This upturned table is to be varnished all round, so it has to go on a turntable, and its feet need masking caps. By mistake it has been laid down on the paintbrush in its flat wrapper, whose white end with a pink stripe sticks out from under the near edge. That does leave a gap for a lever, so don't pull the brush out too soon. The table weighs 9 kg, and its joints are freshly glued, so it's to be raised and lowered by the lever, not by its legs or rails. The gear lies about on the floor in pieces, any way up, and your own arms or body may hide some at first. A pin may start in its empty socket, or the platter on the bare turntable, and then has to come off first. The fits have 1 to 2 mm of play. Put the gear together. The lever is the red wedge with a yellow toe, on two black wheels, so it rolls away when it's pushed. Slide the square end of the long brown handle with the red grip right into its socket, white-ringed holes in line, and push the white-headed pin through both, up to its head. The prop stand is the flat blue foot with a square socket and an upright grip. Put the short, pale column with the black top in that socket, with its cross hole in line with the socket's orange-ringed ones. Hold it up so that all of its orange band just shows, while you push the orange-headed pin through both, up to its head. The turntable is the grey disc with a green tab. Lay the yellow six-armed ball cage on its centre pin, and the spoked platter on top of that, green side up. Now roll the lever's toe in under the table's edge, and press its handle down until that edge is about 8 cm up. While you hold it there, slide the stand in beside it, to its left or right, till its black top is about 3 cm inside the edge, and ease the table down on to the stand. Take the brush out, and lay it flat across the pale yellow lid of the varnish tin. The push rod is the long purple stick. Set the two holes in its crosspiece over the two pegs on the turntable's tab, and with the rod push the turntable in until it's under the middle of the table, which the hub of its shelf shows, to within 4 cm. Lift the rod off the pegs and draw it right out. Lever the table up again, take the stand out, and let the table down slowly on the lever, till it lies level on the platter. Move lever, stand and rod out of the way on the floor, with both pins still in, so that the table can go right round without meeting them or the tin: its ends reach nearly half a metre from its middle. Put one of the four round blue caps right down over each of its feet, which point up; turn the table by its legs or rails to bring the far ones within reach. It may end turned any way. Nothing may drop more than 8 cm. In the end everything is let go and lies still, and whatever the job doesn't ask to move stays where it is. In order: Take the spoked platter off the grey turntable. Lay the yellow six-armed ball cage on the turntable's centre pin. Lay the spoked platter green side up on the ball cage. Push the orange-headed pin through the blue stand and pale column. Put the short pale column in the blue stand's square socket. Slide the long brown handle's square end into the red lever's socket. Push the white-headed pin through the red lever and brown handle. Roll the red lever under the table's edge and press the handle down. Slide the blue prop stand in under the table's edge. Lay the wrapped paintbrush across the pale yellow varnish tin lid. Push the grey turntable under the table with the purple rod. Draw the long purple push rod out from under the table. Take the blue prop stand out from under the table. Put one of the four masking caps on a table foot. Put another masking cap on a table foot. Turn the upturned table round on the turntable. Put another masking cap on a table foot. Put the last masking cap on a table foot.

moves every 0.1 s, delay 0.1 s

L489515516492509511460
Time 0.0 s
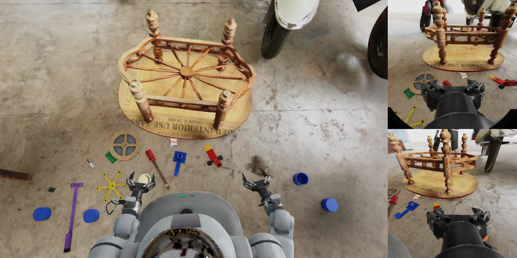C572 R581800291476555580596502527097e574730147 L444797288508557582600501490097e421726147

L478531532483519522460
L471531546482524526460
L473533544482525524470
L478529534485521518481
L479525523487516514491e392431629
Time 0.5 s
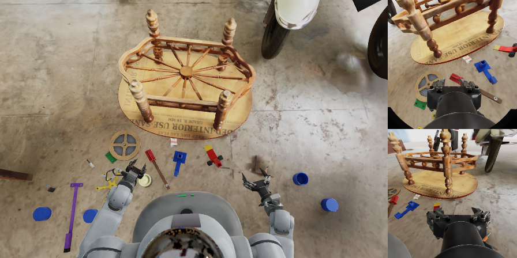C572 R581800291476555580596502527097e574730147 L435812307510579561584527452040e393729181

L477526514486516515500e429433615
L464526516487515517500e462444597
L465531527484522517500e487458594
L466537535480529517500
L457540544478534517500e521484591
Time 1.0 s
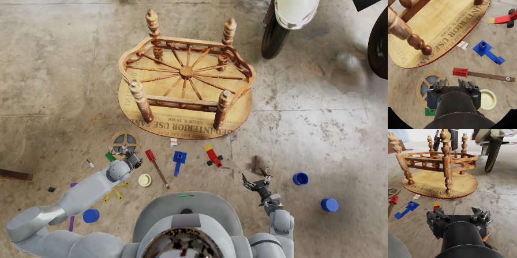C572 R581800291476555580596502527097e574730147 L429825316508593536554527420038e374710231

L455540549478533515500e536492590
L453538548478533513500e551502585
L456536544480530510500
L466522528488516507500
L475508512496504505500
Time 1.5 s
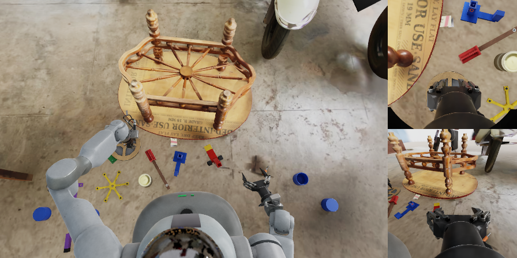C572 R581800291476555580596502527097e574730147 L416842336502600501500501400038e391709264

L486501502
L496500499
hold
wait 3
L500515500
L502529500
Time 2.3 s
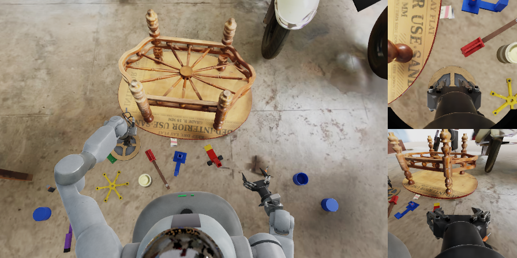C572 R581800291476555580596502527097e574730147 L412844337500600501501501400038e397712268

L503531496
L500523497
L496513500
L498509500
L501505500499499500469
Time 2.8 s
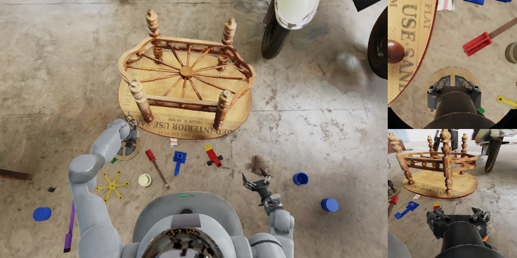C572 R581800291476555580596502527097e574730147 L413854336499600500501500400038e404717269

L502503499499499500469
L501502499500500500479
L501501499500500499492
L502501499500500499492
L501501498500500500492
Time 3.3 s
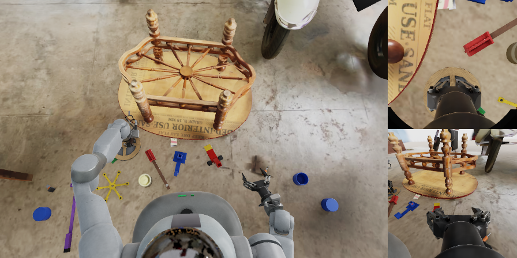C572 R581800291476555580596502527097e574730147 L413854337499600500501500400016e405718270

L501501498
L502501499
L501501499
hold
hold
L501501499
L501501499
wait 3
R475502498493497506460 L500493499
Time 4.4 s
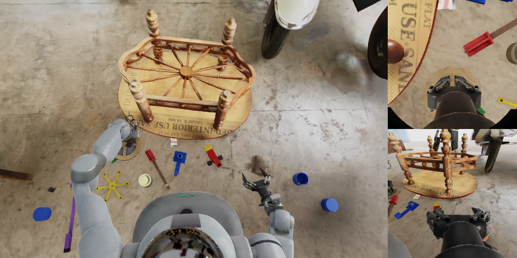C572 R581800291476555580596502527097e576731148 L413854336499600500501500400016e404717269

R450503496486494511460 L500484499
R434498499485491514460e528505517 L501478501
R434498499485491514463e532508522 L502475504
R436501496484490512475 L518467499501489493490
R436501496484491513486 L533457495503477487490
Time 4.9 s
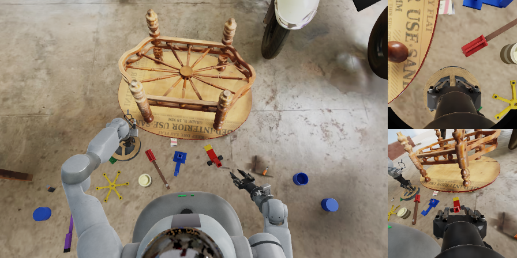C572 R554802288454568558589532533036e589732159 L415845335502600500508500400016e396713265

R435500497484491514500 L544453493503471483490
R435509488481488512500e599474582 L553455491503470482490
R434512484480487511500e570483588 L557462488501469480490
R439513484481487511500 L557466488499469479490
R466510489489492506500 L554471489497469478490
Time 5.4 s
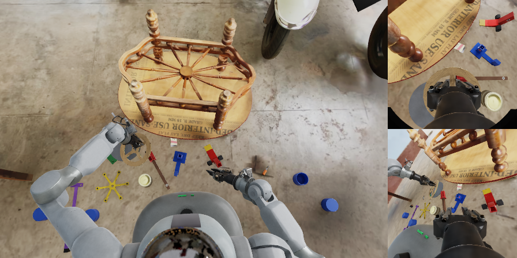C572 R520801288430564531571563531033e618728186 L437825330531595511561490422016e381711250

R492509493496497500500e515489524 L555472489495469477490
R501505495e516485516 L553477488492469476490
R502503497 L552480488491471476490
R501502497 L551489487489472476490
Re511488513 L552495487488473475490e505516483
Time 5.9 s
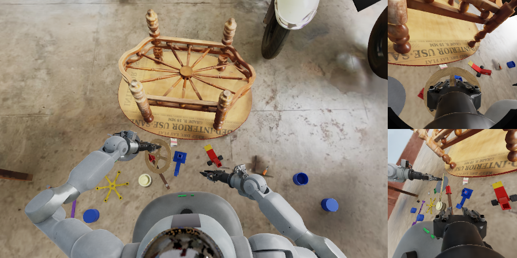C572 R518803286429565527570564531033e624725198 L464816323558578523580449470016e379718236

Re513485517 L552501490489478477490e509516492
R502503497 L550506490490483482490
R501502496 L549504495494491490490
Re509488513 L547499500499498497490
Re508489512 L529493505
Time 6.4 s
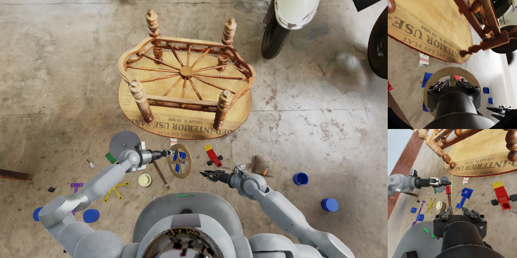C572 R518803287428564528570565530033e627722202 L488819319569566529569428498016e384727232

R502503497 L512494503
R500502497 L499497503
L499497504
L499497503
L500497503
L500497503
L500497503
L500497503
L500497503
L500497503
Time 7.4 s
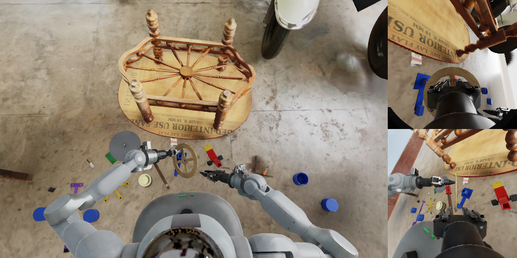C572 R518803286429565527570564531033e629720204 L491817319570565530569427497016e386729233

L500498502
hold
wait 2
R492507502500501499500
R484514505
R477516505498501500500e487520515
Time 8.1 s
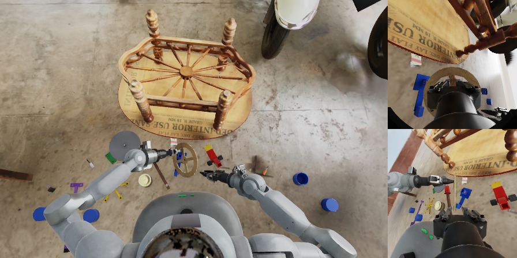C572 R516806287430566528571563530033e627722206 L491817320570565530569427497016e386729234

R477517506498501499500e488517519
R481515504
R482513502
R489509503
R492505503e500499515
